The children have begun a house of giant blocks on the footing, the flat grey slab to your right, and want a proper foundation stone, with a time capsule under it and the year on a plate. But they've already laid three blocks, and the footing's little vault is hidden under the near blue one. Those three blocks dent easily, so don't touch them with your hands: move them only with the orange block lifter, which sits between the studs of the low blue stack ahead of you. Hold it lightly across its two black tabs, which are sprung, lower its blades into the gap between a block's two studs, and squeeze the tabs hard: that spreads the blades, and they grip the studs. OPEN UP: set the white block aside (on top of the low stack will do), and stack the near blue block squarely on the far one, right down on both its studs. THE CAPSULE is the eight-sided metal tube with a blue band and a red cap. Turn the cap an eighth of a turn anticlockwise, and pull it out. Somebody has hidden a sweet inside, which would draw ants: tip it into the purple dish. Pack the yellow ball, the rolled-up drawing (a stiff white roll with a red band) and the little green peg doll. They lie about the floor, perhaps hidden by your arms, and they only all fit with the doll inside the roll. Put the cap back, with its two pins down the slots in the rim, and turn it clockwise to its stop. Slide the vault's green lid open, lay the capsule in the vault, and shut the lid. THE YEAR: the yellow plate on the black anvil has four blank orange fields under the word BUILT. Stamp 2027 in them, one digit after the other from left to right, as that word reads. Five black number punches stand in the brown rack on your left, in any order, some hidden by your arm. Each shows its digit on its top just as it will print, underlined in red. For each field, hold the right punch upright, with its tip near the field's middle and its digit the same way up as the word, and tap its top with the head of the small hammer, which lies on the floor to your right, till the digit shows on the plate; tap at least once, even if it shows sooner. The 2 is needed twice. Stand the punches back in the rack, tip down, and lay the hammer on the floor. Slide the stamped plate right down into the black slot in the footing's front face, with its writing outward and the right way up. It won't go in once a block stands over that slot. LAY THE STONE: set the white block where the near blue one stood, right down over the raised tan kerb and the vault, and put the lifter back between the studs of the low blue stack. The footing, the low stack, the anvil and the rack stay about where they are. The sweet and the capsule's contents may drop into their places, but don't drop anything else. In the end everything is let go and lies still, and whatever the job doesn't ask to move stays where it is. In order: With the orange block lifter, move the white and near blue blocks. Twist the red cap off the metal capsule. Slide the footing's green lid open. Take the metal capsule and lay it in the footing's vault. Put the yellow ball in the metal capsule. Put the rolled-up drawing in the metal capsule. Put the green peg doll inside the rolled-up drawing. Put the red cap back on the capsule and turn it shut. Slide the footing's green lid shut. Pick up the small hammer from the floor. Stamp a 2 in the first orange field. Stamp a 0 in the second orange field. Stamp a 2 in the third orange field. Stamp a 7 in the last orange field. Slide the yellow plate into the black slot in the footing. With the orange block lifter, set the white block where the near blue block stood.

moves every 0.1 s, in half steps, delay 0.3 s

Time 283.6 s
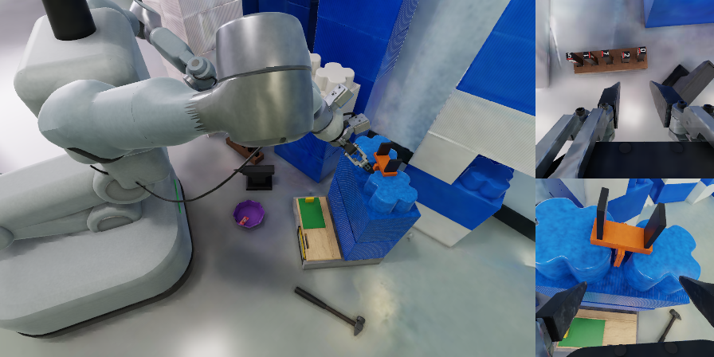C552 R571644374570572496518477404101e498540304 L465689473528593525568500426034e380604515

R520470507519510495500
R505488507506502498500
R498498505e500508496
R497498503e500508496
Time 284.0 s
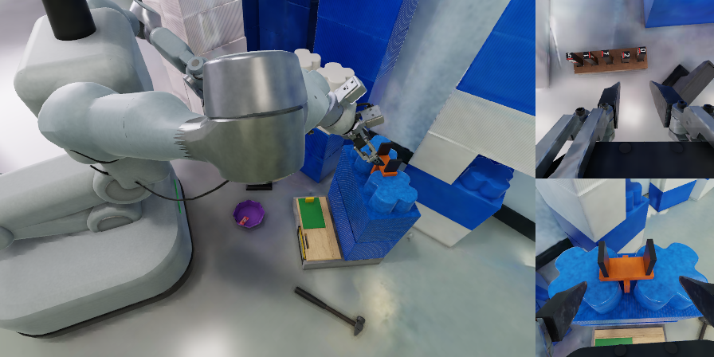C552 R577635376574567505508498400101e496543297 L465689473528593525568500426034e380604515

hold
hold
hold
hold
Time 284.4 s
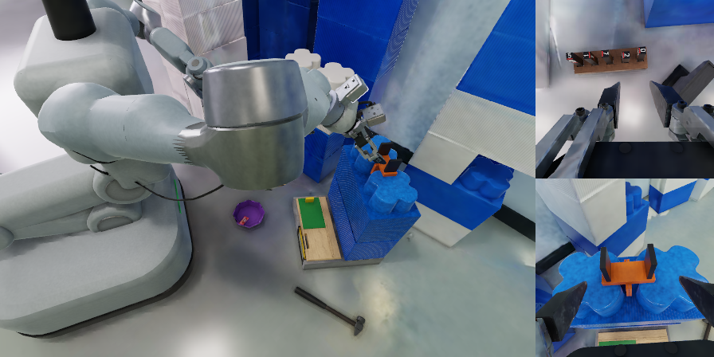C552 R577634377574567505507500400101e496544296 L465689473528593525568500426034e380604515

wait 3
R519514504
R536528504
R539534502
R534530500
R529524502
R517512500
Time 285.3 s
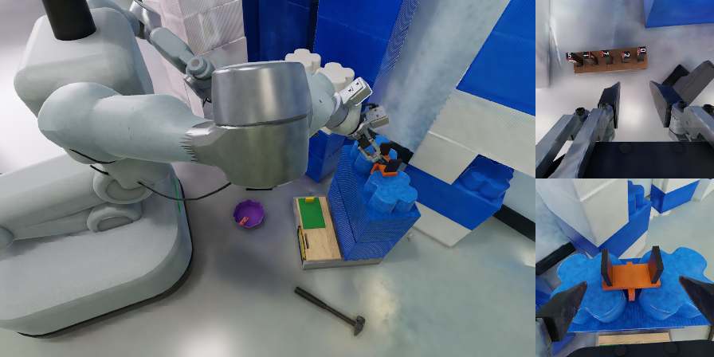C552 R581638378574567506508500400101e498545298 L465689473528593525568500426034e380604515

R515510499
R515510501
R515512501e508516503
R513512501e507516502
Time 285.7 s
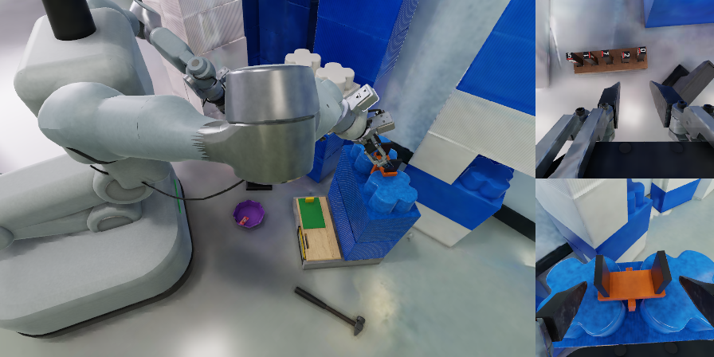C552 R586641378574567505507500400101e500548300 L465689473528593525568500426034e380604515

R511512502
R513510501
R512506504
R507502502
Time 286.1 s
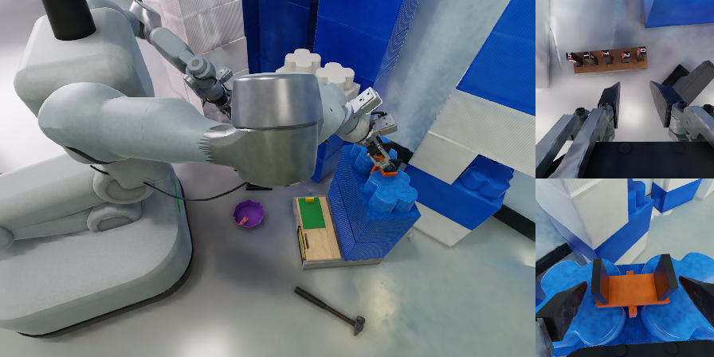C552 R588644378574567505507500400101e501550301 L465689473528593525568500426034e380604515

hold
hold
hold
hold
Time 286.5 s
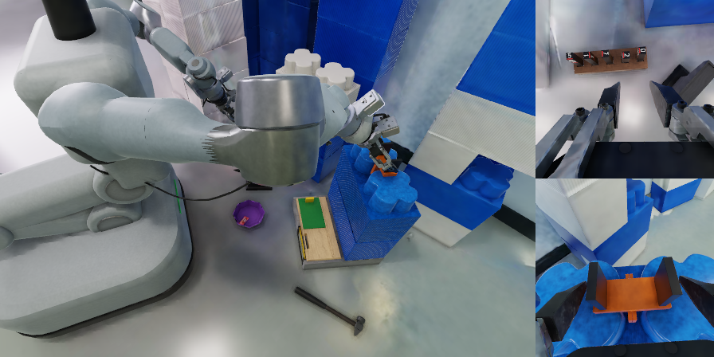C552 R590645378574567505507500400101e502551302 L465689473528593525568500426034e380604515

R501500502500500500495
R501500502500500500495
R500500500500500500495
R500500500500500500495
R500500500500500500495
R500500500500500500495
R500500500500500500495
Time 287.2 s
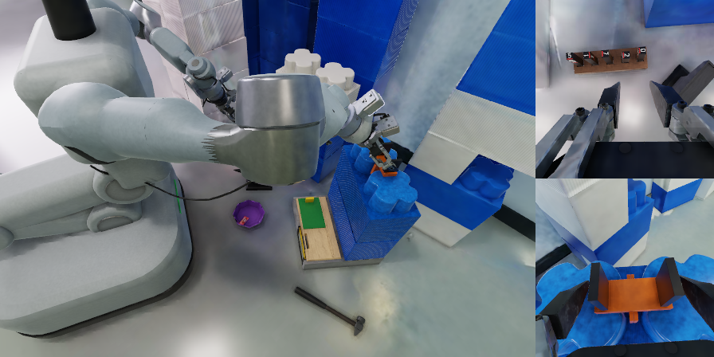C552 R590645379574567505507500400096e502551302 L465689473528593525568500426034e380604515

R500500500500500500495
R500500500500500500495
R500500500500500500495
R500500500500500500495
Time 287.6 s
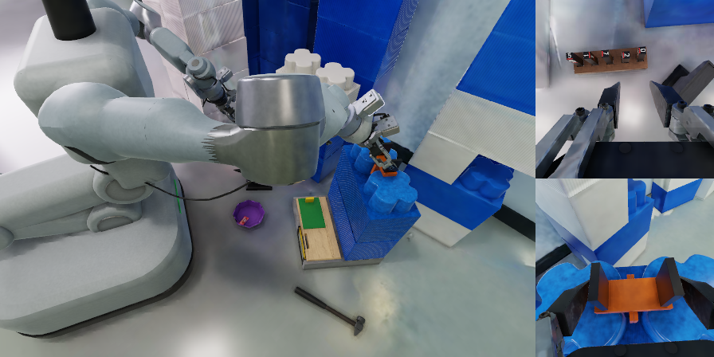C552 R590645379574567505507500400090e502551302 L465689473528593525568500426034e380604515

R500500500500500500495
R500500500500500500495
R500500500500500500495
R500500500500500500495
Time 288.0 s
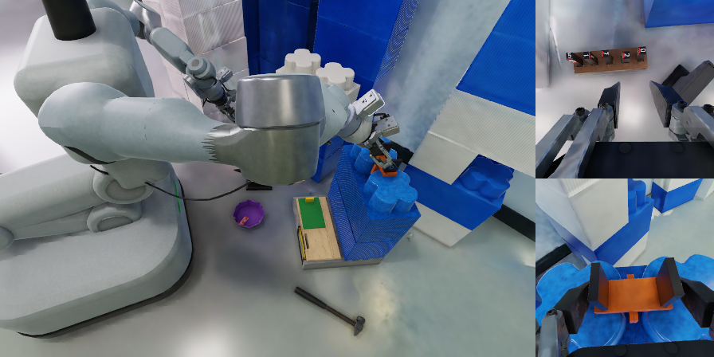C552 R590645379574567505507500400084e502551302 L465689473528593525568500426034e380604515

R500500500500500500495
R500500500500500500495
R500500500500500500495
R500500500500500500495
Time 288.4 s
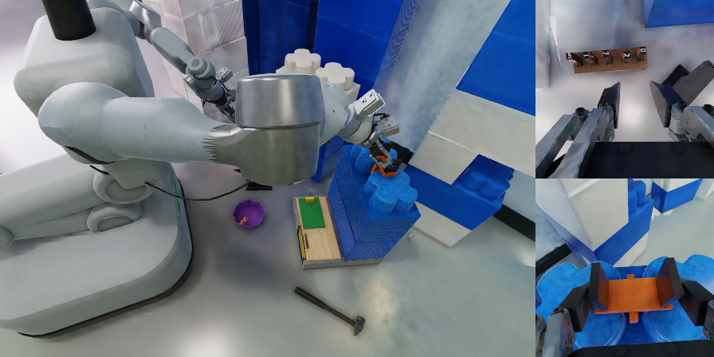C552 R590645379574567505507500400078e502551302 L465689473528593525568500426034e380604515

R500500500500500500495
R500500500500500500495
R500500500500500500495
R500500500500500500508
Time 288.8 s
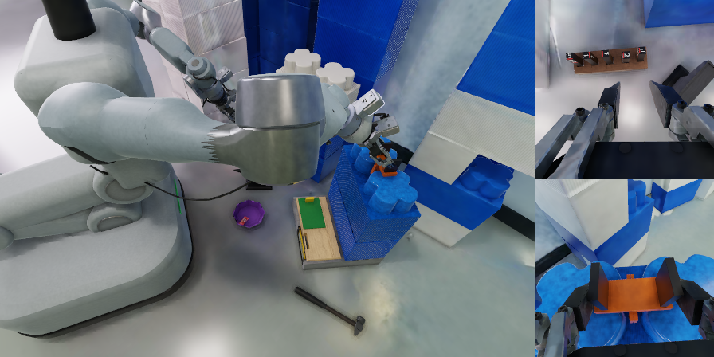C552 R590645379574567505507500400075e502551302 L465689473528593525568500426034e380604515

hold
hold
hold
R500454500
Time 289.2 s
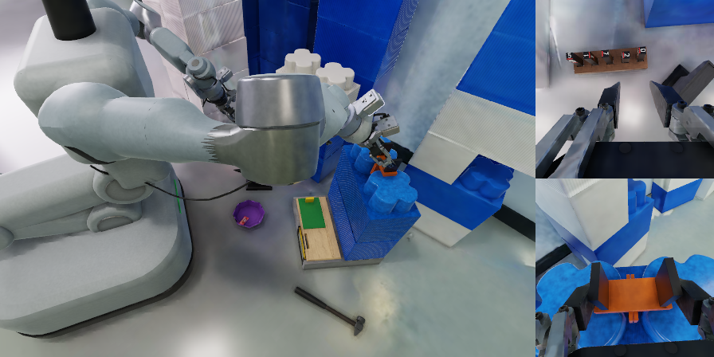C552 R590645379574567505507500400074e501550302 L465689473528593525568500426034e380604515

R500408500
R494390528501496497500
R478408555501490497500e491484493
R467438566502486499500e498496501
R469454563504486499500
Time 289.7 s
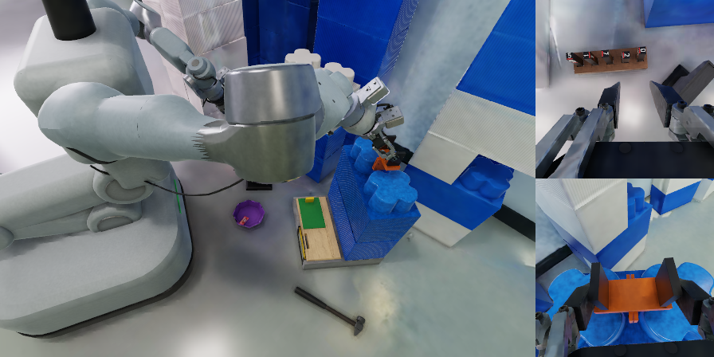C552 R589635379574568505508499400074e500547300 L465689473528593525568500426034e380604515

R469462559500488500500
R481472539500492500500
R483472539501492497500e503502507
R475472548500490500500e506504510
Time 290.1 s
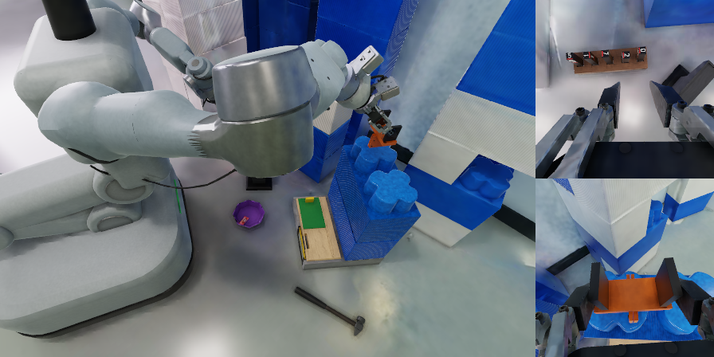C552 R584623391573567512516500401074e499544301 L465689473528593525568500426034e380604515

R467468564500488500500
R480478542502492499500
R480480538502492499500
R475476548500490500500
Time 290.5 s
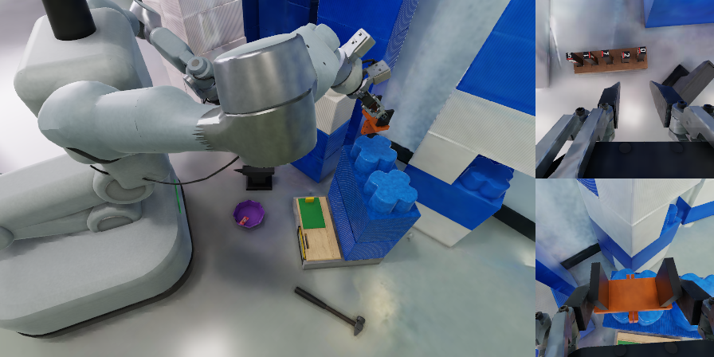C552 R579618400572567517523499403074e499543304 L465689473528593525568500426034e380604515

R467468566499486498500
R480476542499492498500e509510512
R481482539502492499500e511516511
R474484550503490501500
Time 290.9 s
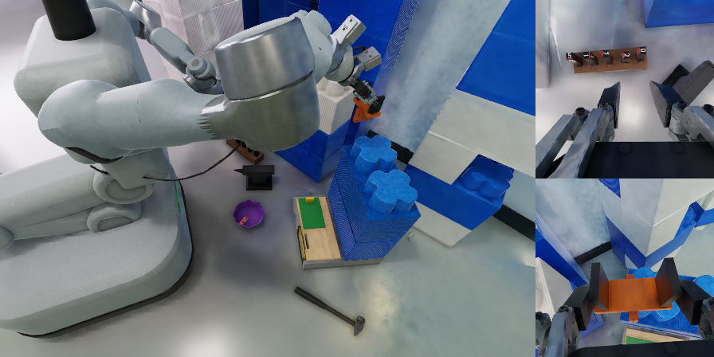C552 R574614410571567522530500405074e500541308 L465689473528593525568500426034e380604515

R467478564500486500500
R480482542500492500500
R482482541502492499500e509512518
R477482552502490499500e513516523
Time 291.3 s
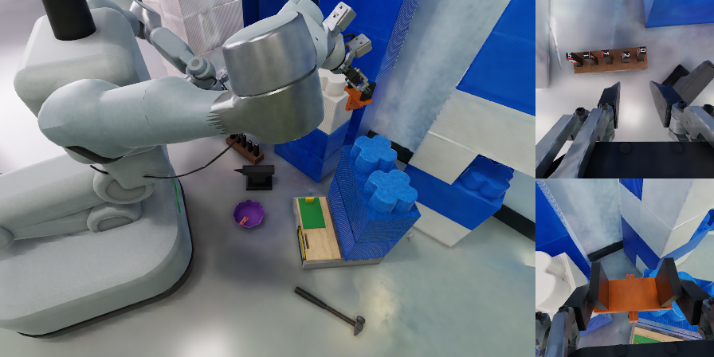C552 R568611420569567527537499407074e502542311 L465689473528593525568500426034e380604515

R466482567502488499500
R480488542500492500500
R481490539500492500500
R477488552500490500500
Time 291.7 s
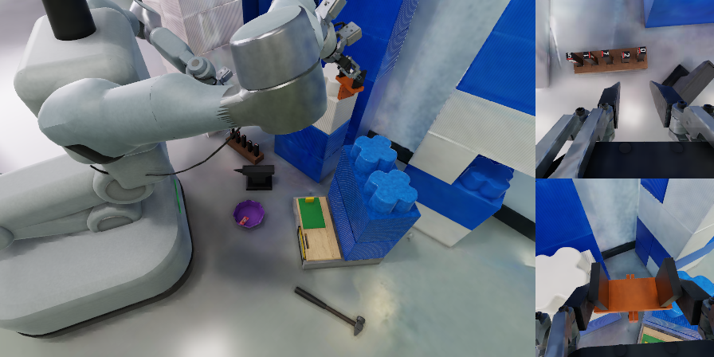C552 R563608430567567532544500410074e503543316 L465689473528593525568500426034e380604515

R464486569500486500500e512516538
R480490542502492499500e510520522
R481496539503492501500
R475494552500490500500
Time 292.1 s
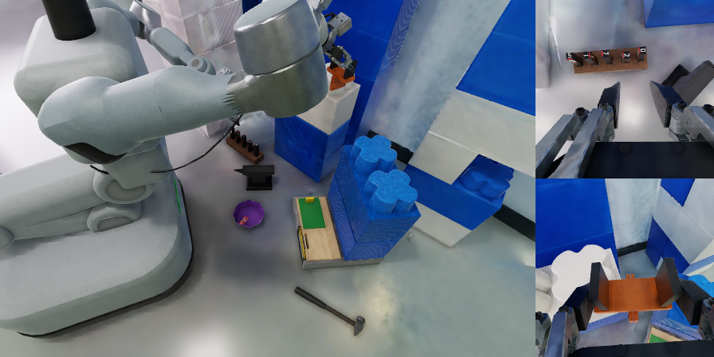C552 R558606440564567537550499414074e504542323 L465689473528593525568500426034e380604515

R466492569500486500500
R480494542500492500500e507514525
R483498539502492499500e509520524
R475502552502490499500
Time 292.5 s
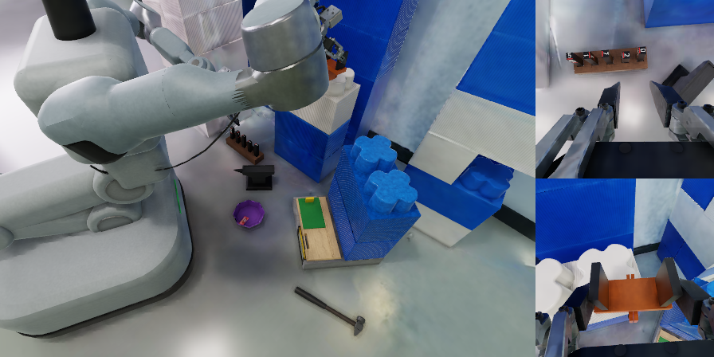C552 R552605451561567542557500418074e506544329 L465689473528593525568500426034e380604515

R466504562500488500500
R480500542500492500500
R487498533500494500500
R489498532500494500500e503516520
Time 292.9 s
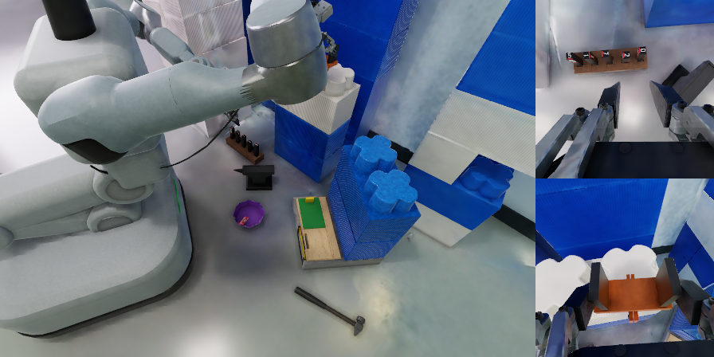C552 R547605461558567546563500422074e507546335 L465689473528593525568500426034e380604515

R483500534502494499500e503518520
R488502524502496499500
R492500518500496500500
R496498517
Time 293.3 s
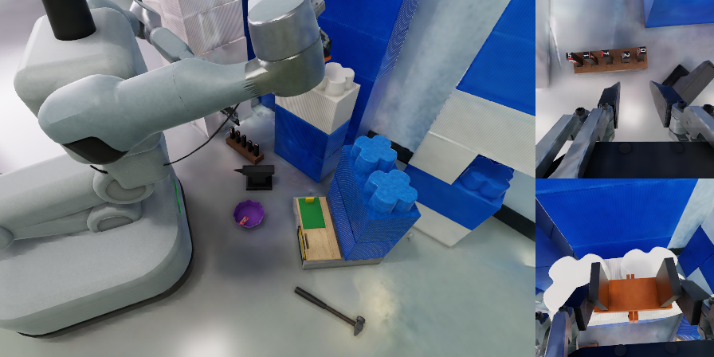C552 R543606468555567549567499426074e507547341 L465689473528593525568500426034e380604515

R497498514500498500500
R494498513
R494498513502498499500
R495498515502496499500
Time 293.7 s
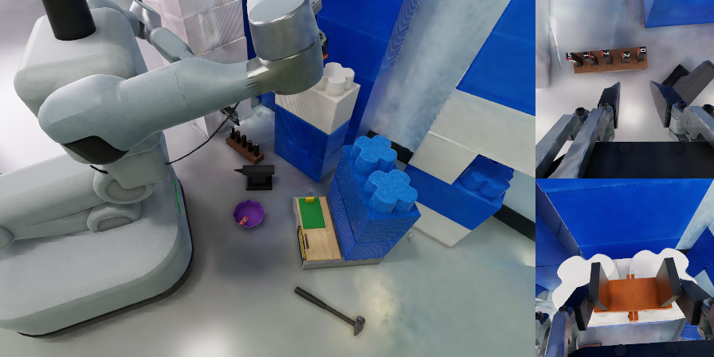C552 R541606472554567550569499427074e507548344 L465689473528593525568500426034e380604515

R497500510
hold
hold
hold
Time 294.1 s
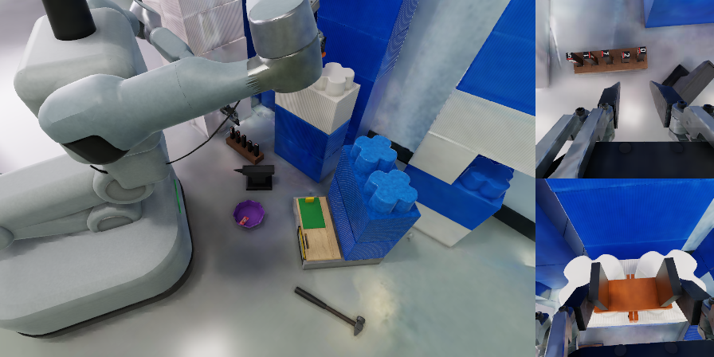C552 R540606475553567552570500429074e507548345 L465689473528593525568500426034e380604515

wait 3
R518514514
R534528528498500501500
R528528517
R524526512
R520526514
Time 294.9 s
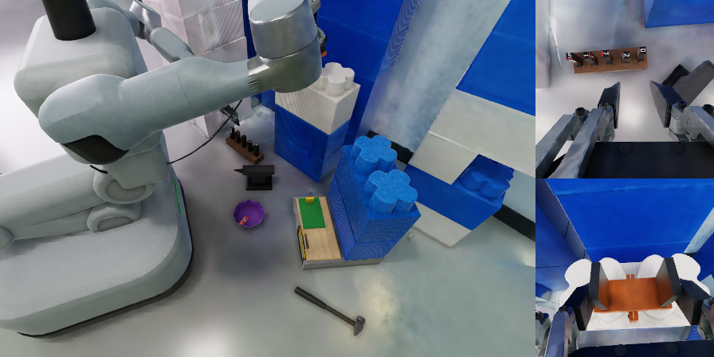C552 R541607477553567553571500429074e507549347 L465689473528593525568500426034e380604515

R518532514
R514520508
R510518503
R505518502
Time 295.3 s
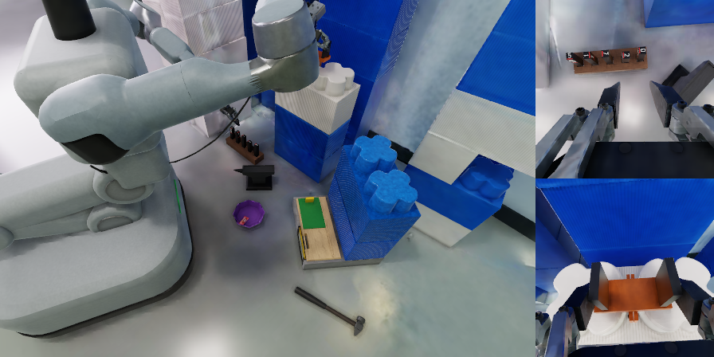C552 R546613481553567552571499429074e507552351 L465689473528593525568500426034e380604515

R503520503
R503518503
R503516503
R503516503
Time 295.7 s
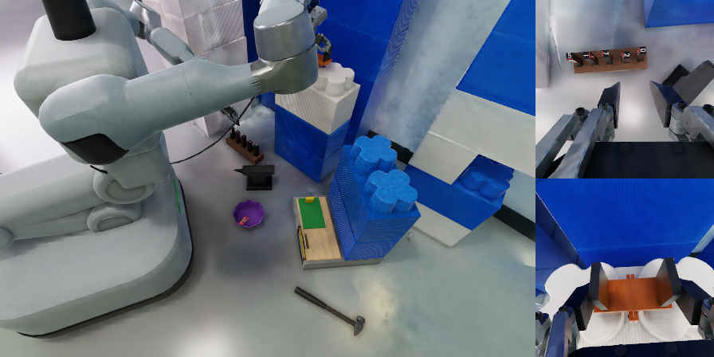C552 R548616482553567552571499429074e507554352 L465689473528593525568500426034e380604515

R503514503
R503510501
R502504499
hold
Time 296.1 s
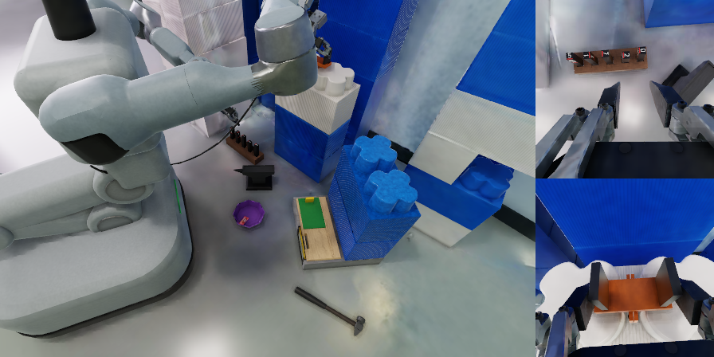C552 R548619483553567552571499429074e507556353 L465689473528593525568500426034e380604515

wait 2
R500500500498500501490
hold
R500500500500500500460
R499500498500500500460
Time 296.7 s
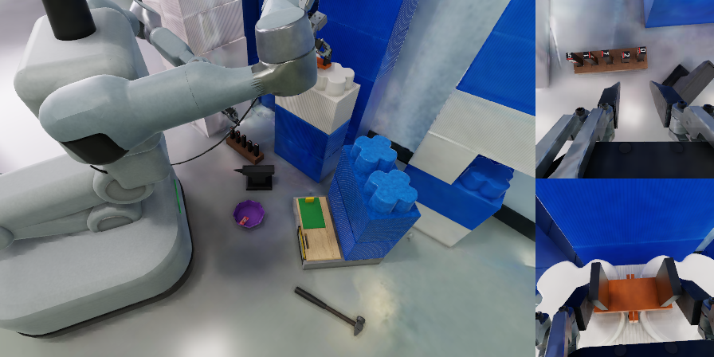C552 R548620483552568552571499429073e508556354 L465689473528593525568500426034e380604515

R499500498500500500460
R499500498500500500460
R499500498500500500460
R499500498500500500460
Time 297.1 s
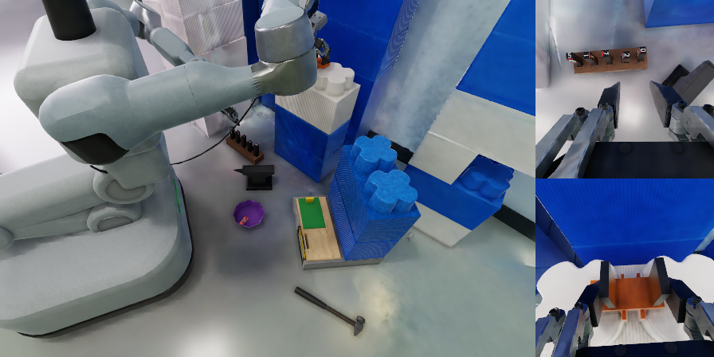C552 R548620483552568551571499429058e507556354 L465689473528593525568500426034e380604515

hold
hold
hold
hold
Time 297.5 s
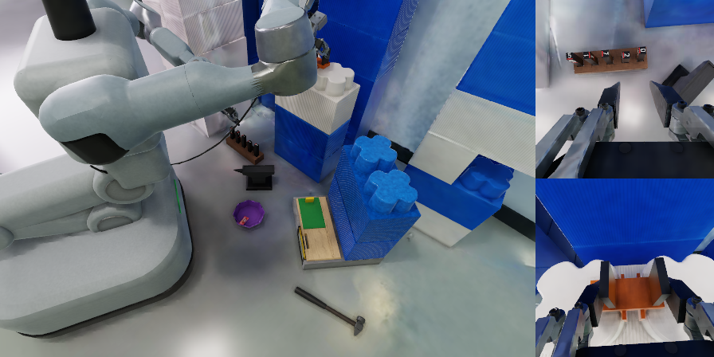C552 R548620483552568552571499429058e507556354 L465689473528593525568500426034e380604515

R500480500
R500460500
R503432503
R506414504
R508408503
R505410502
R505442502
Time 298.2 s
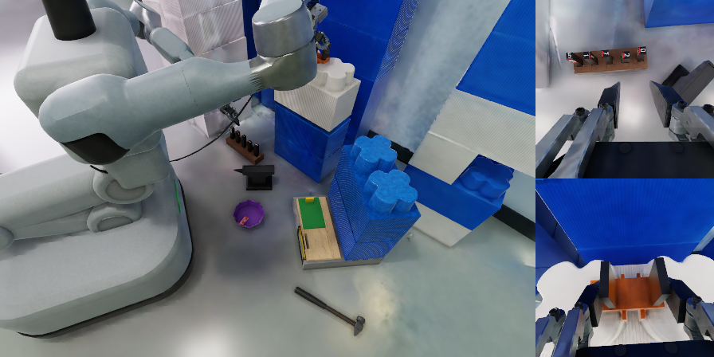C552 R547613482552569551571499429058e507552353 L465689473528593525568500426034e380604515

R504474505
R501496502
hold
R501496502
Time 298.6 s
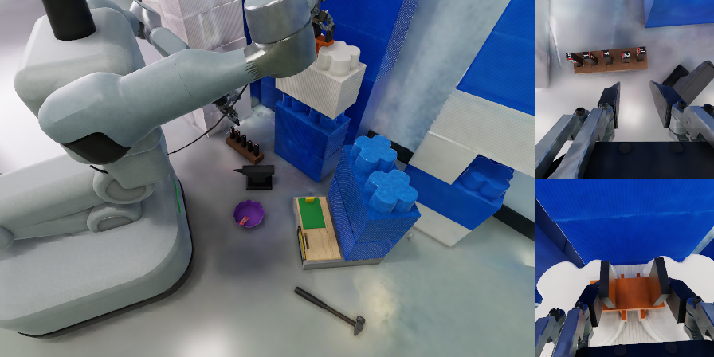C552 R548600482552568551571499429058e505547352 L465689473528593525568500426034e380604515

R501496502
R503496501
R503496501
R501496502
R501496502
R501496502
R503496501
R503496501
R484492476503500503490
R469486452508500505490
R463480441511498506490
R471484464506498504490
R467488465506498504490
R463484454509498507490
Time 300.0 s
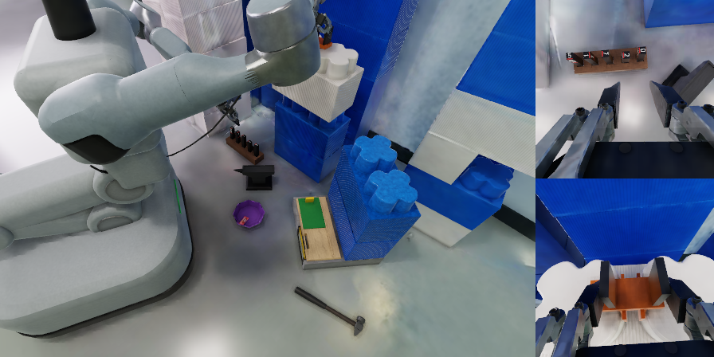C552 R545599476551568553570504429058e506547345 L465689473528593525568500426034e380604515

R462482440511498506490
R473484463508500503490
R471494462505500502490
R470496449506502504490
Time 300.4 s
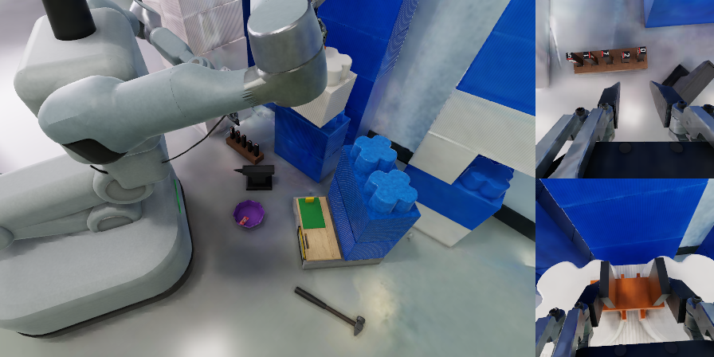C552 R539597466547568557570510430058e507547333 L465689473528593525568500426034e380604515

R473496435507502506490
R474502437508504503490
R476508436507506502490
R475514439503506503490
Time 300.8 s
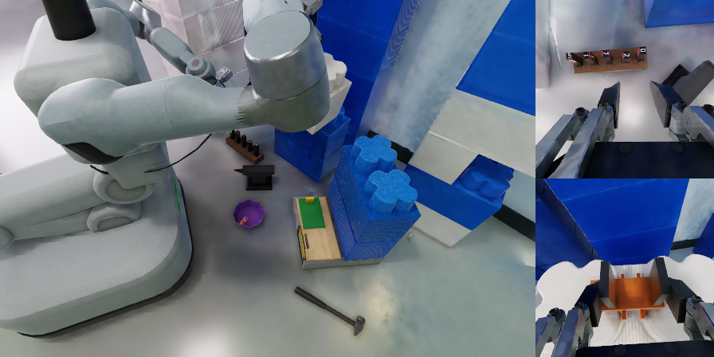C552 R534597456545567559569515429058e506548321 L465689473528593525568500426034e380604515

R481520439503506503490e492538445
R486524437503508501490e491544443
R486528435503510501490
R487526439503510501490
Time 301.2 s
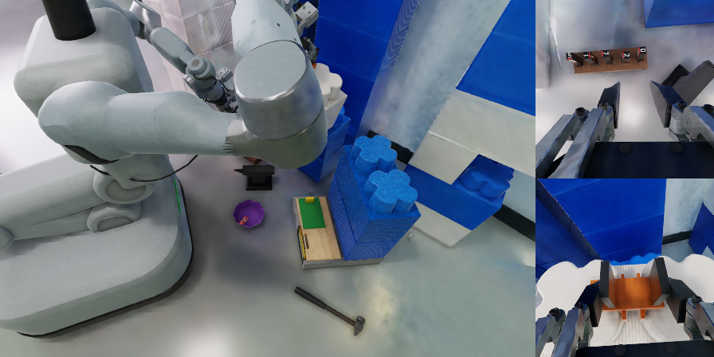C552 R530599442547566559565519427058e504551308 L465689473528593525568500426034e380604515

R494530438500510500490
R495536438500512500490
R496522461500508500490e489526472
R496526463498506501490e491528476
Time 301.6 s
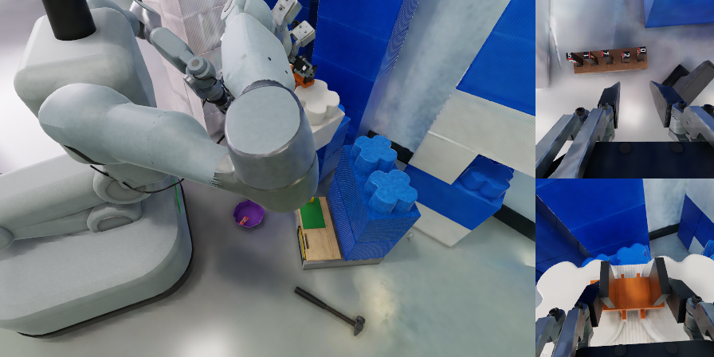C552 R528605429551566556559521422058e501558297 L465689473528593525568500426034e380604515

R502530454499510498490
R505540440497514499490
R498526467498508501490
R502528467498508501490
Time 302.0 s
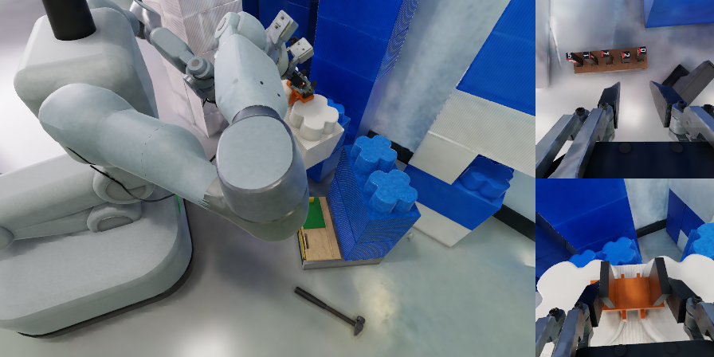C552 R528611419555566551553520418058e499562291 L465689473528593525568500426034e380604515

R509534456497512499490
R509548441494516500490
R503530469497508499490
R506530470497508499490
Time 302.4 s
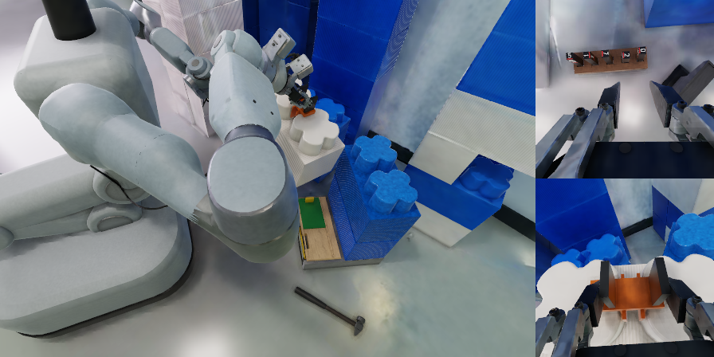C552 R529617410559567546547518413058e496565286 L465689473528593525568500426034e380604515

R513540461496512500490
R514554447492516501490
R508532469496510500490
R510534470496510500490
